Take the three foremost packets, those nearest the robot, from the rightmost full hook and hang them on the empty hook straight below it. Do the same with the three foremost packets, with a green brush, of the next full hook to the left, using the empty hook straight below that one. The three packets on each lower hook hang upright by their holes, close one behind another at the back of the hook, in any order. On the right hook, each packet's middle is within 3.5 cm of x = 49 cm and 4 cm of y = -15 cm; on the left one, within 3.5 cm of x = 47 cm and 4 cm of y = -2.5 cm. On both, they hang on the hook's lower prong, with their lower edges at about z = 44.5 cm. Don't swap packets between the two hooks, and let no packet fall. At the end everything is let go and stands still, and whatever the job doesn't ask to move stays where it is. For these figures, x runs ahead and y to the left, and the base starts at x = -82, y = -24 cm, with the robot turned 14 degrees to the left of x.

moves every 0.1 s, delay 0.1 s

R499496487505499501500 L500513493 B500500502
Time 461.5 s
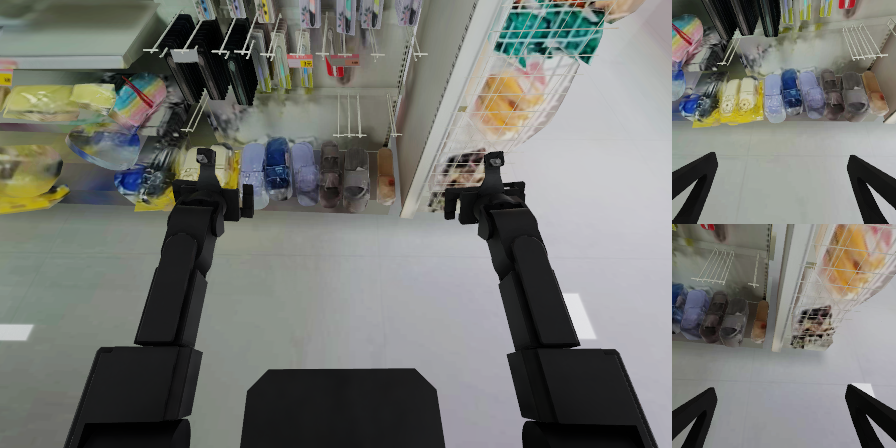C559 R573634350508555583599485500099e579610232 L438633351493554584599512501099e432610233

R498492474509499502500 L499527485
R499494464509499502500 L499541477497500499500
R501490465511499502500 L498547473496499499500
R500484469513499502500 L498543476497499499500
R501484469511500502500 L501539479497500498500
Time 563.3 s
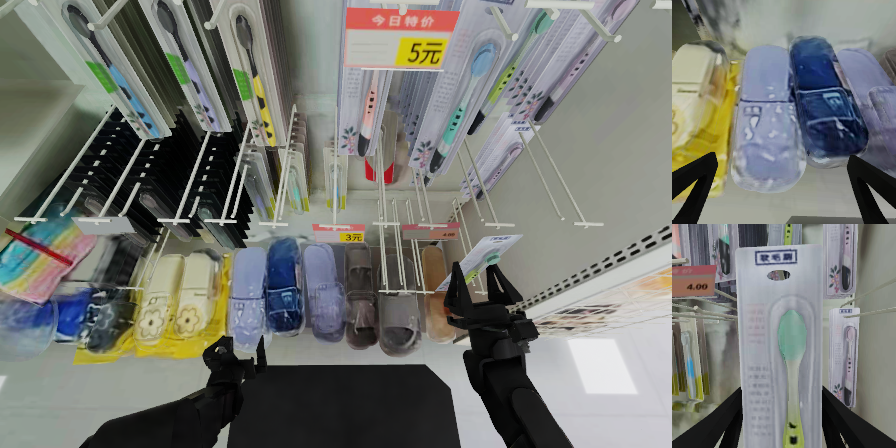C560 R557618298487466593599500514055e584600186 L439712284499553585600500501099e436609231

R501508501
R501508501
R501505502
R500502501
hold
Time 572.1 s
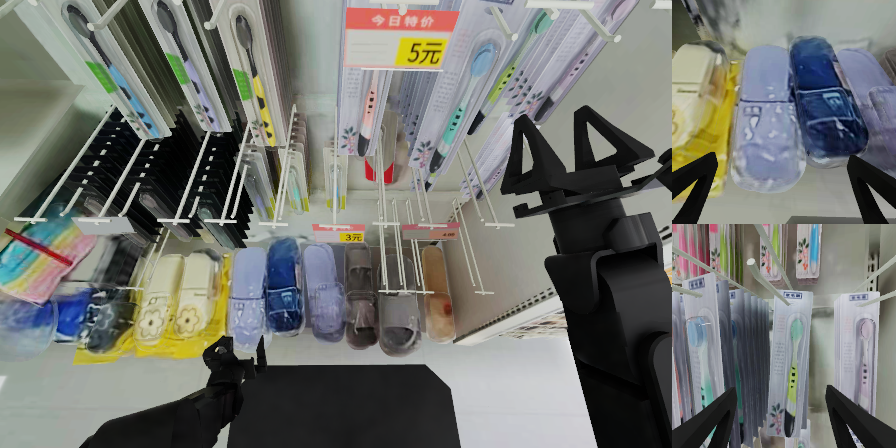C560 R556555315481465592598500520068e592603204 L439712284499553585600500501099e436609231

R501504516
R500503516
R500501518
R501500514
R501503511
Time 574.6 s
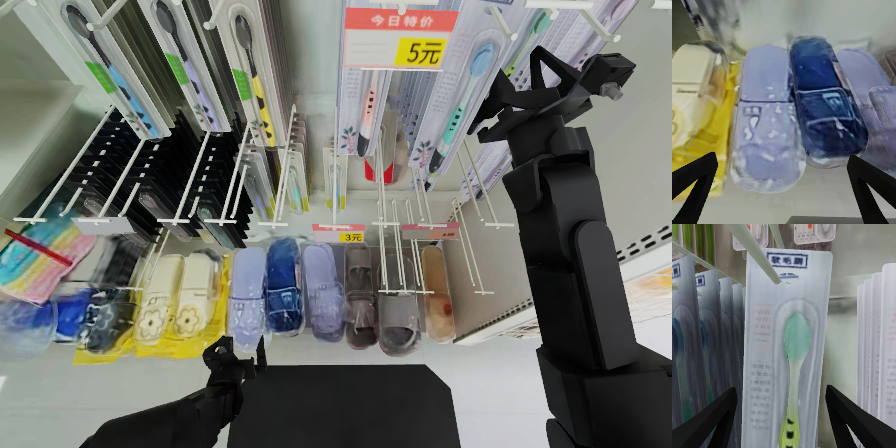C560 R553555342482466592598501519068e587606232 L439712284499553585600500501099e436609231

R499501501500500499478
R499501500500500499478
R500500500500500499488
R500500500500500499490
R500500500500500499490
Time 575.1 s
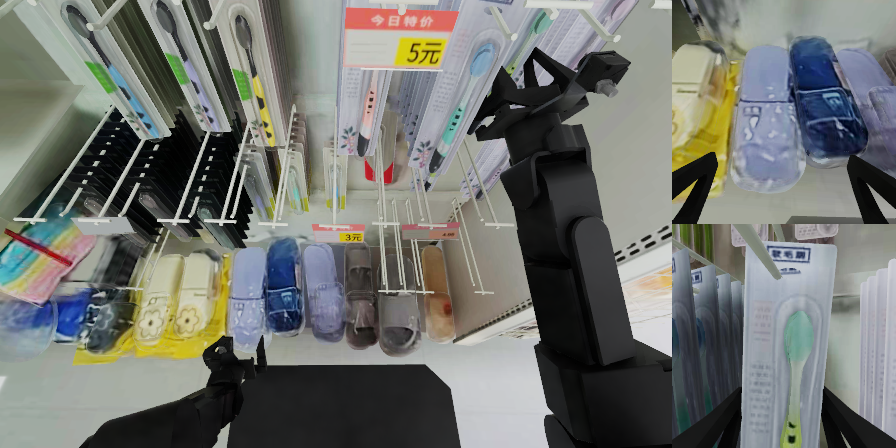C560 R553555343482466592598501520057e587606233 L439712284499553585600500501099e436609231

R500500500500500499491
R498497499
R496495499
R497495488
R499495478
R501496465
R502498460
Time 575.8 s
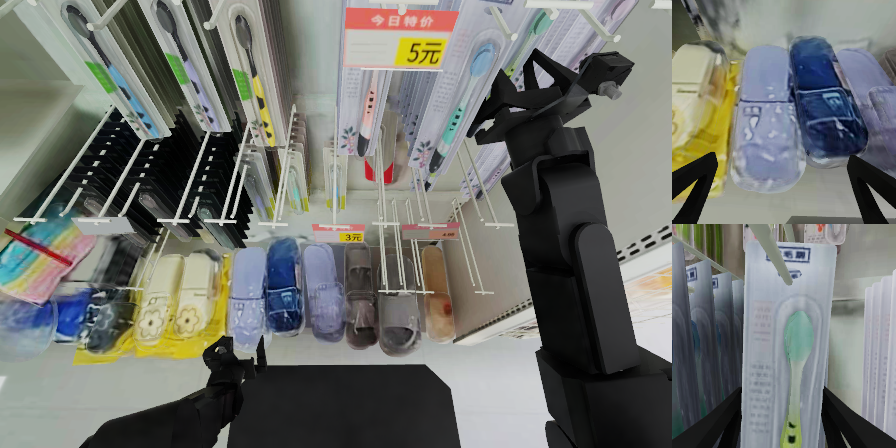C560 R551555337480467592598501521057e587606229 L439712284499553585600500501099e436609231

R503496460
R504495461
R504495459
R504495459
R504495459
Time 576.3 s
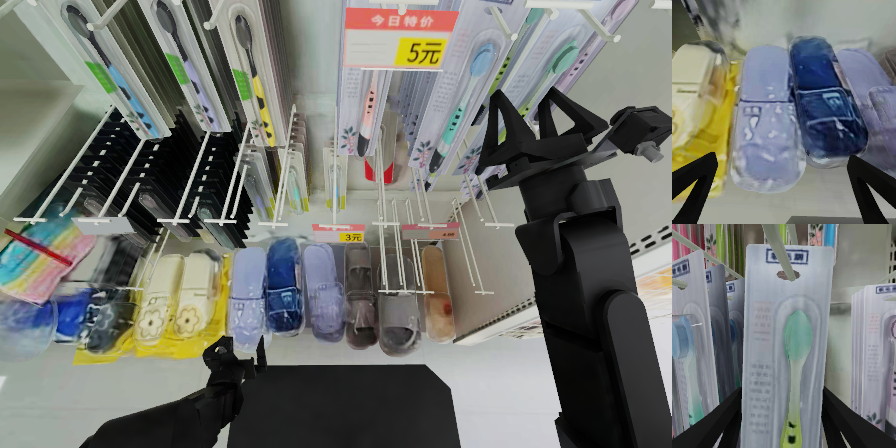C560 R551555321481467592598502521056e587606213 L439712284499553585600500501099e436609231

R504495460
R504495460
R503497460
R503499460e501482451
R503499466e500483457
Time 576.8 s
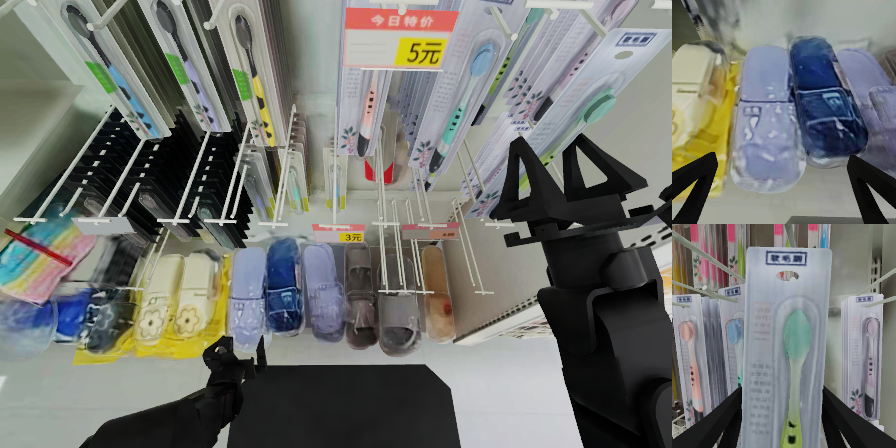C560 R551556301481467592598502521056e587600192 L439712284499553585600500501099e436609231

R504511476501502499490
R504523483502503499490
R504528491497503500490
R503535500495503500490
R503533503
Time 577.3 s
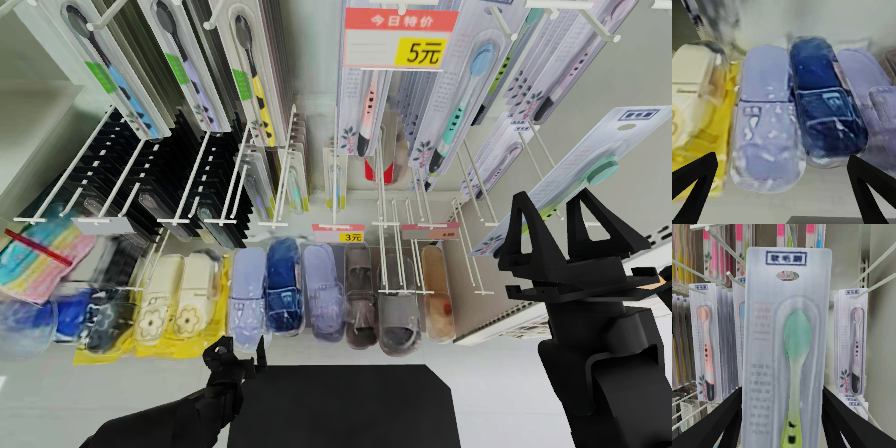C560 R552562293483465592598500518056e586595178 L439712284499553585600500501099e436609231

R503543504498503501490
R502534502497502500490
R501534502496502501490
R502534502
R502544503497503500490
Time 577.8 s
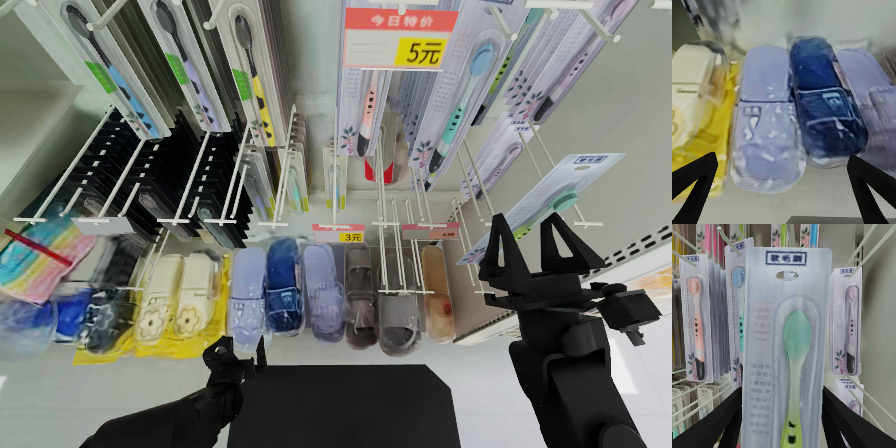C560 R553578295486464592599500515056e583595177 L439712284499553585600500501099e436609231

R501532502497502500490
R501531503498502501490
R502532503
R502543505498503500490
R501531503498503500490
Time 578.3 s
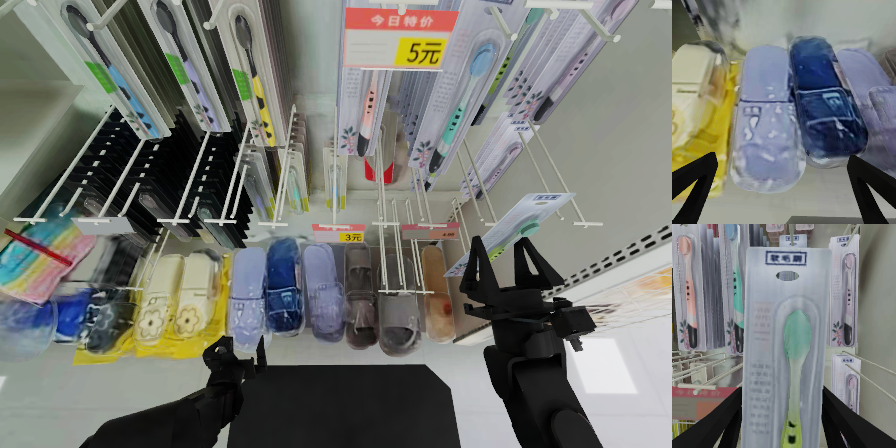C560 R554592296488464593599499513056e581597178 L439712284499553585600500501099e436609231

R501530503498502501490
R501532503499502500490
R502539505498503500490
R501530503
R501525502
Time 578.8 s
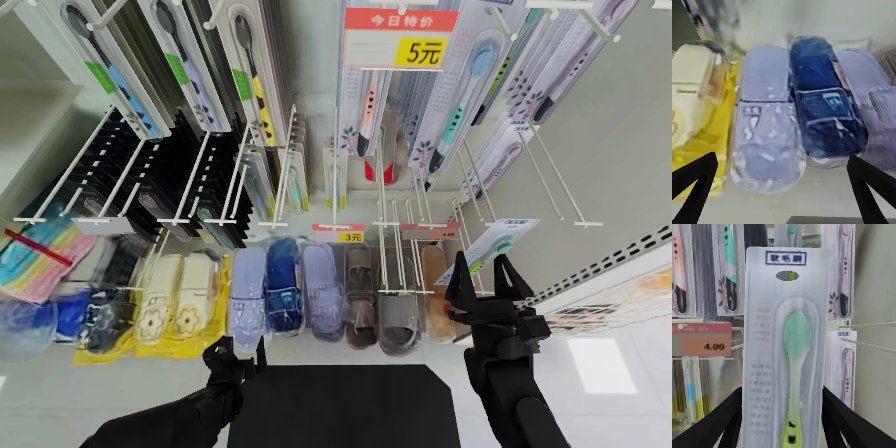C560 R554607297491465593600500509056e578599181 L439712284499553585600500501099e436609231

R502521501
R501521502499502500490
R501517502
R499514501
R500511501
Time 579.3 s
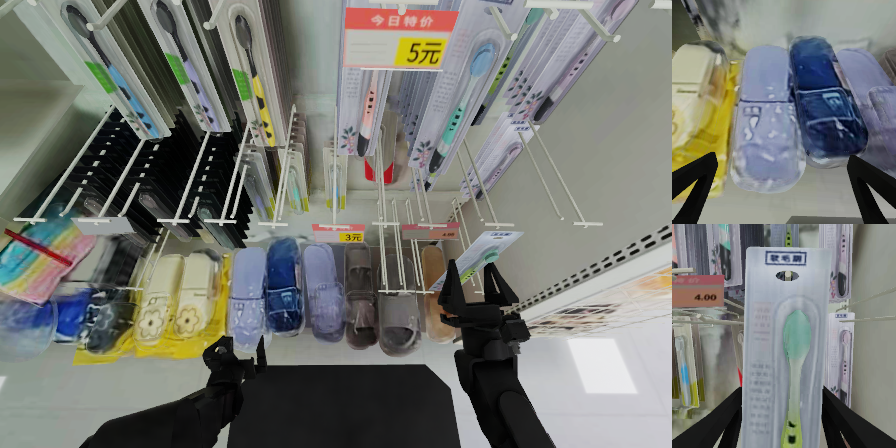C560 R555615298493466594600500507056e576601184 L439712284499553585600500501099e436609231

R500510501
R500508501
R500508501500501500490
R500508501
R499506501
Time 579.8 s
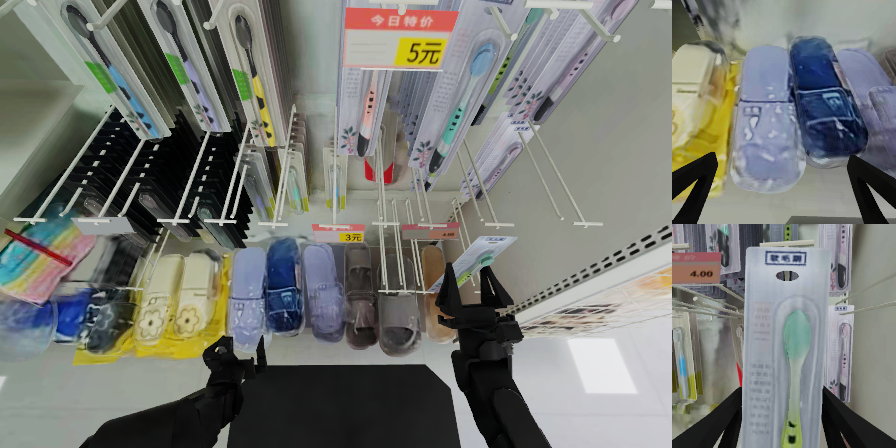C560 R555620298493466594600500507056e576602185 L439712284499553585600500501099e436609231

R500503500
hold
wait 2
R501500513502501500490
R502501526504501500490
R502500530504501500490
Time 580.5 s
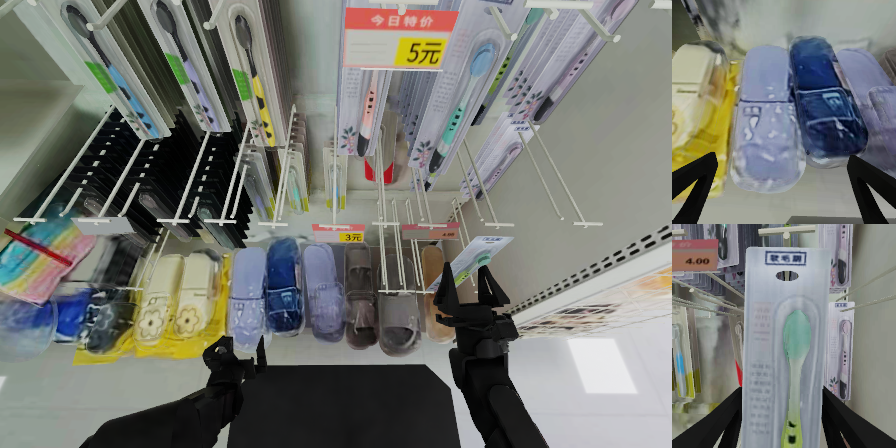C560 R555621301494465593600499507056e576603188 L439712284499553585600500501099e436609231

R501501524
R500504516
R500505516
R500501527
R499500535
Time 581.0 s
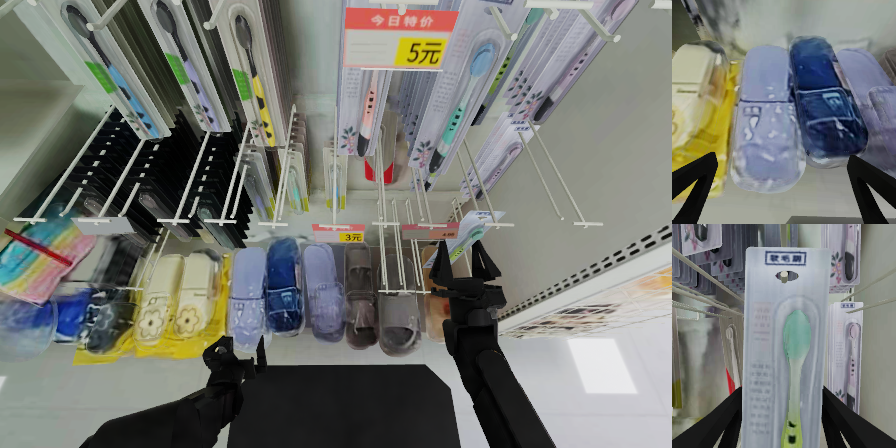C560 R555621313494463593600499506056e575607199 L439712284499553585600500501099e436609231

R499499532
R499501532
R499503533
R498502532
R498501532
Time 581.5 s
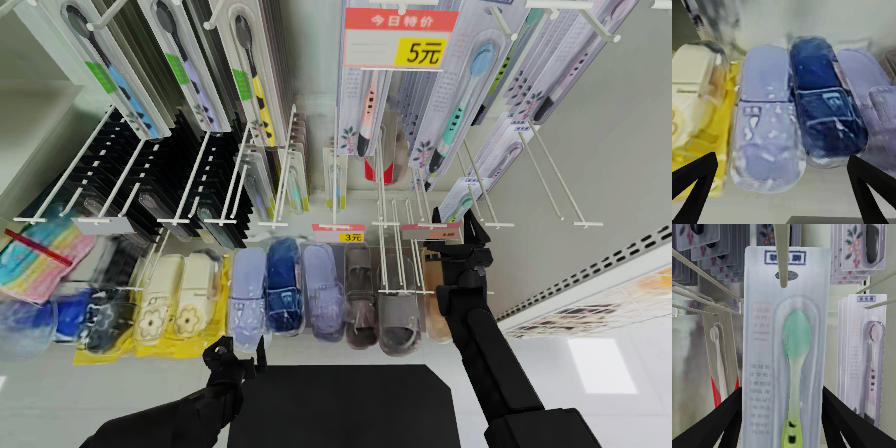C560 R555621329495462592600498505056e574610214 L439712284499553585600500501099e436609231

R498504533
R498502531
R499501531
R498504528
R499503527
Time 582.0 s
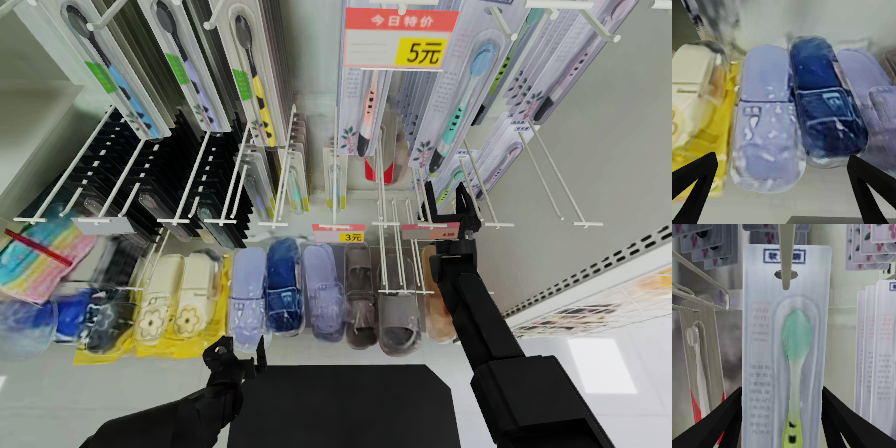C560 R554621344494462592600498505056e573610229 L439712284499553585600500501099e436609231

R499501519
R499504514
R499504512
R499502513
R499500511
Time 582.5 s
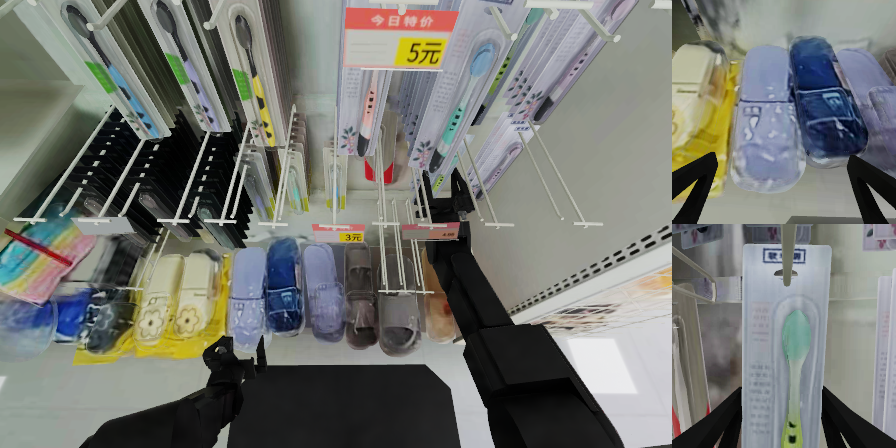C560 R553621354494462592600498505056e572609239 L439712284499553585600500501099e436609231

R500501508
R499502507
R499502507
R499501508
R499501506
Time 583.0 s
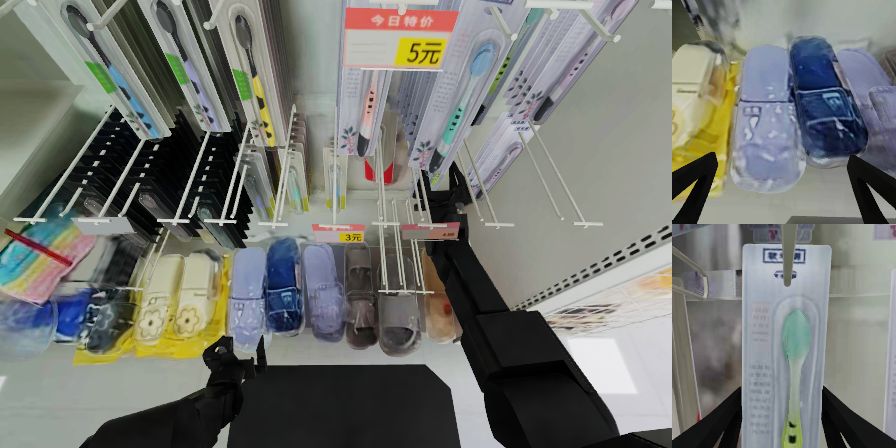C560 R553622358494463593600498505056e571608243 L439712284499553585600500501099e436609231

R500501503
hold
hold
hold
R500501500500500501514
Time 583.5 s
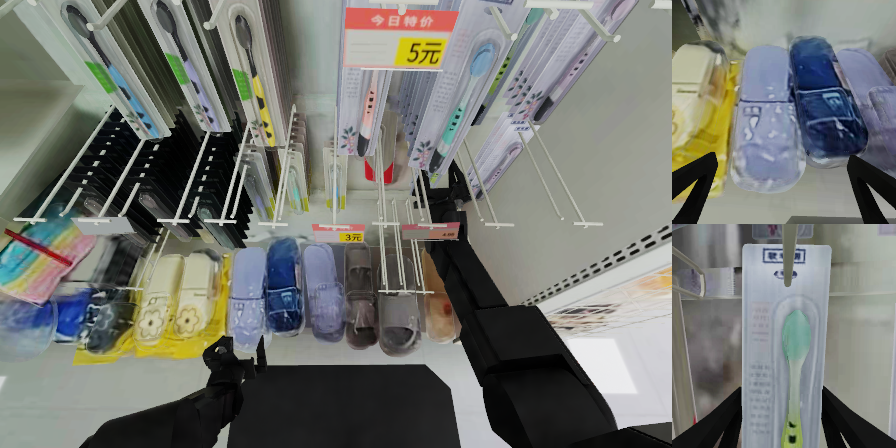C560 R553622359494462593600498505056e571608244 L439712284499553585600500501099e436609231

R500501500500500500514
R500500500500500500511
hold
hold
hold
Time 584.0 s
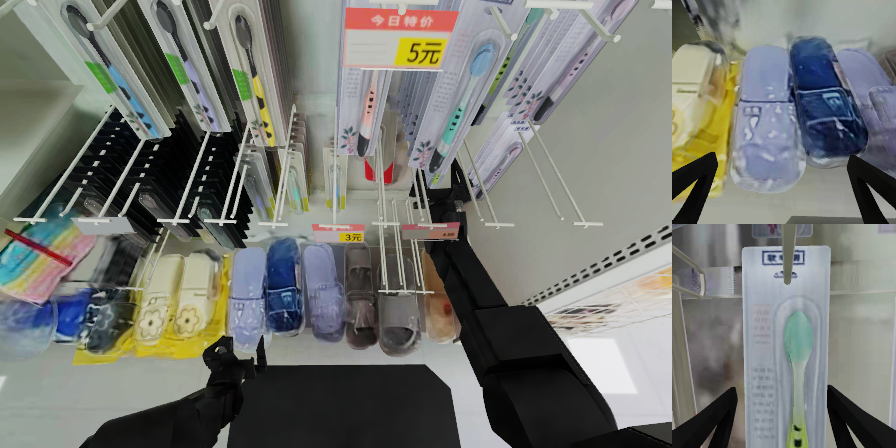C560 R553622359494463593600498505068e571608243 L439712284499553585600500501099e436609231

hold
R500499485
R501499470
R501501461
R503503459
R505496462
R506493464
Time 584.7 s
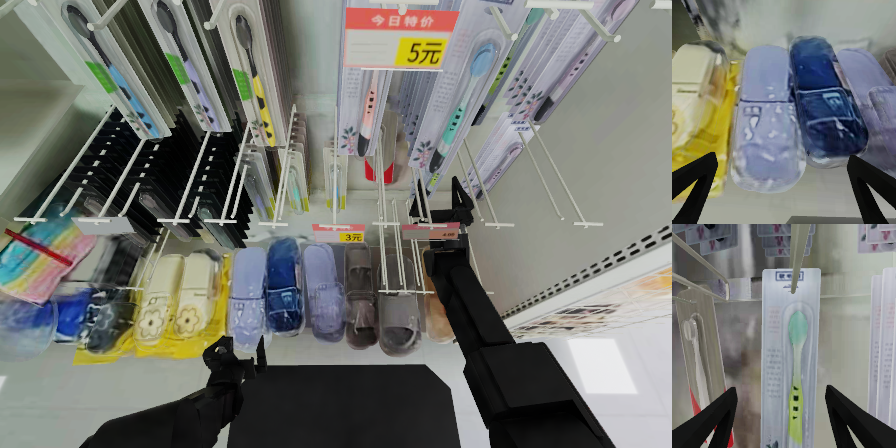C560 R552623345494463593600500506068e571610230 L439712284499553585600500501099e436609231

R507497463
R508498461
R509497463
R510497462
R510496462
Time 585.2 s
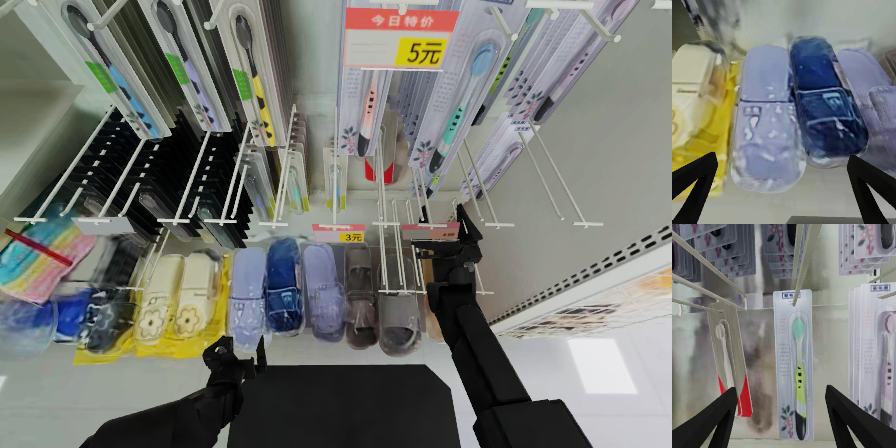C560 R551623328495463593600501506068e571610213 L439712284499553585600500501099e436609231

R509497463
R509498462
R509496463
R509497465
R508497477
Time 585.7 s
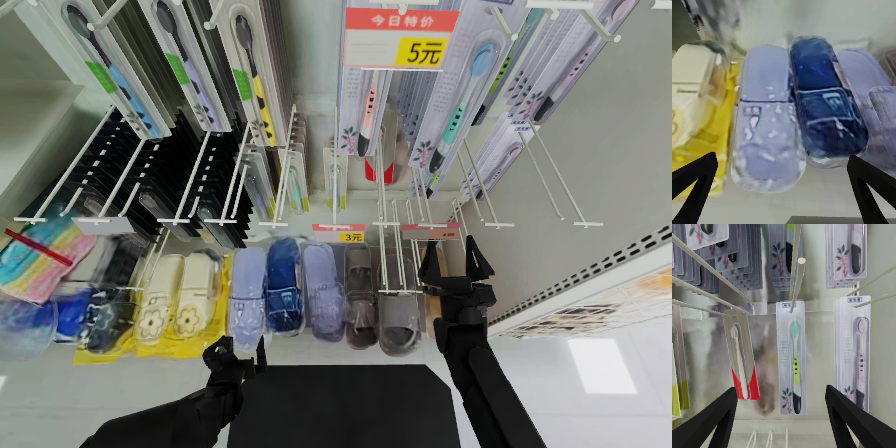C560 R552622310495463593600502506068e573607198 L439712284499553585600500501099e436609231

R508497482
R508495483501500497500
R508498481500500497500
R508500482500499497500
R508498487500499497500
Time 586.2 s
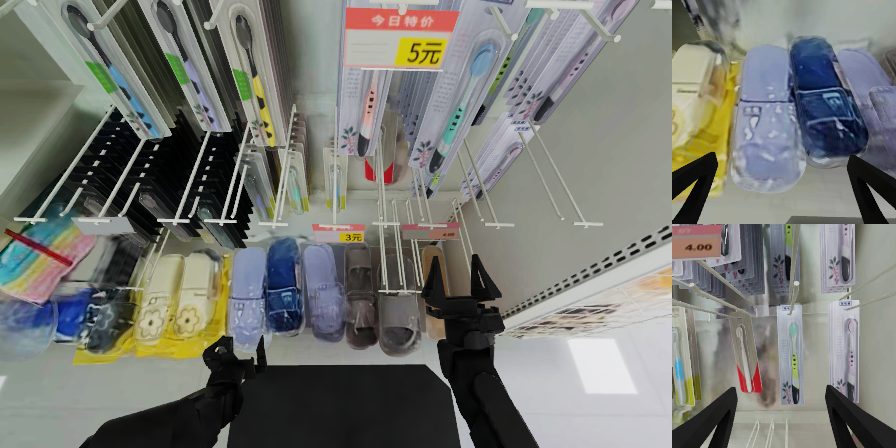C560 R552622302496463593600502506068e573605190 L439712284499553585600500501099e436609231

R509497490500500497500
R508497490500500497500
R507498489
R507498489501500497500
R507498491501500497500
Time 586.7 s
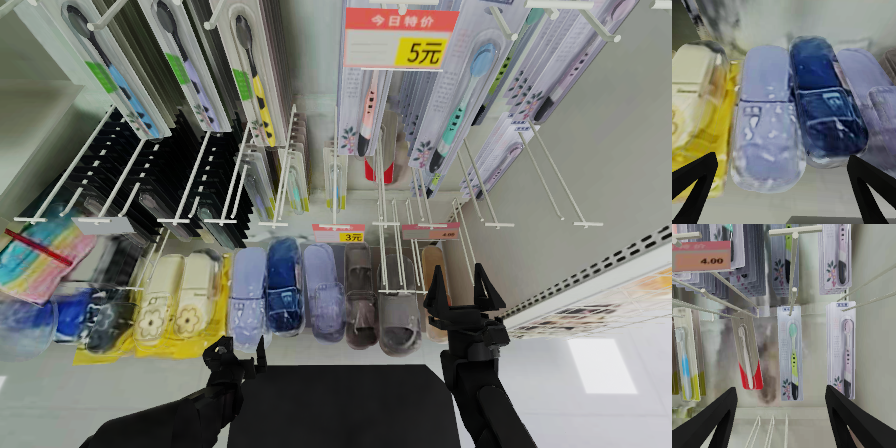C560 R552622298495463593600502506068e574603187 L439712284499553585600500501099e436609231

R507499494500500497500
R507498496500500497500
R507498497500499497500
R507498497500499497500
R507498497500500497500
R508499497500500497500
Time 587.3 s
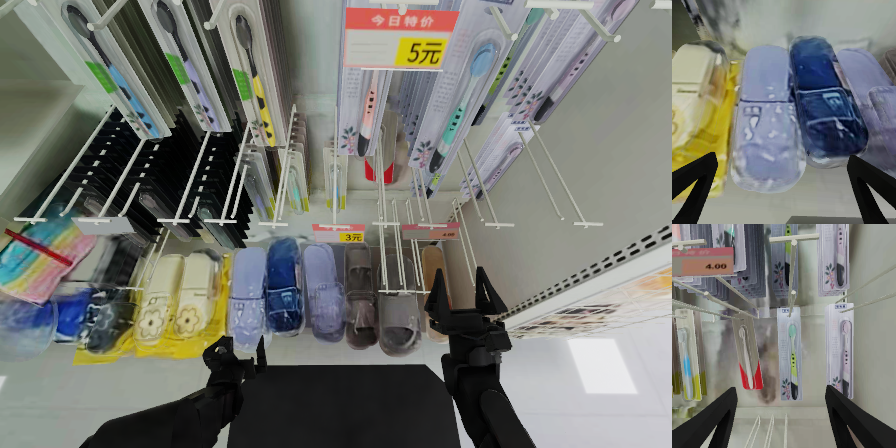C560 R553622297495463593600502506068e574603186 L439712284499553585600500501099e436609231

R505500498
R503499499
hold
hold
hold
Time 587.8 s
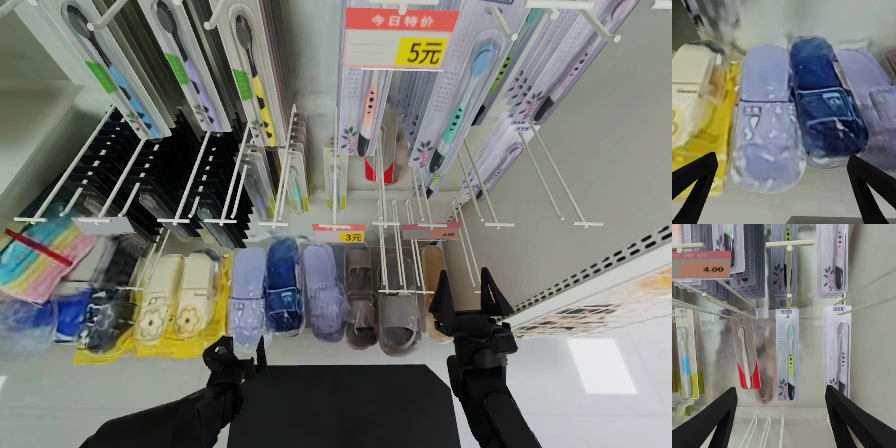C560 R554621296494463593600500506068e575602185 L439712284499553585600500501099e436609231

hold
hold
hold
hold
hold
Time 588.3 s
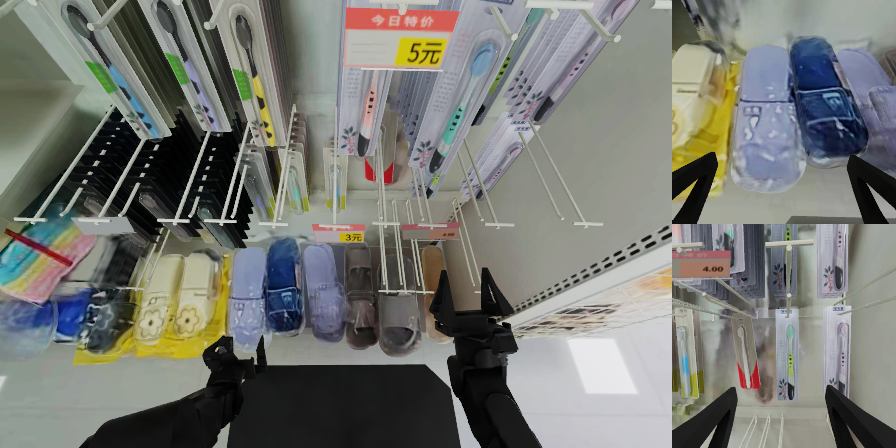C560 R554621296494463593600500506068e575602185 L439712284499553585600500501099e436609231

hold
hold
hold
hold
hold
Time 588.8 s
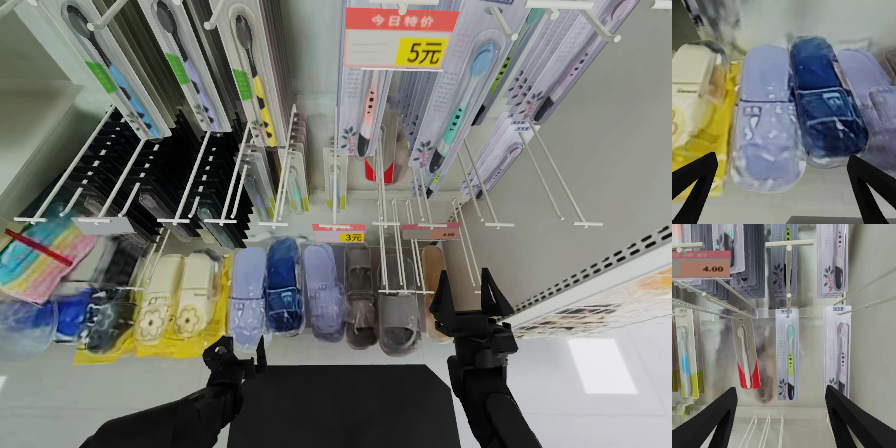C560 R554621296494463593600500506068e575602185 L439712284499553585600500501099e436609231

hold
hold
hold
hold
hold
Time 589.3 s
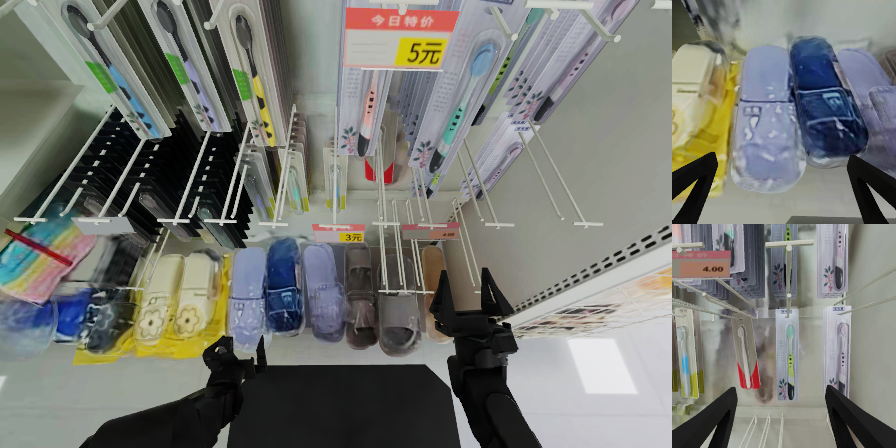C560 R554621296494463593600500506068e575602185 L439712284499553585600500501099e436609231

done
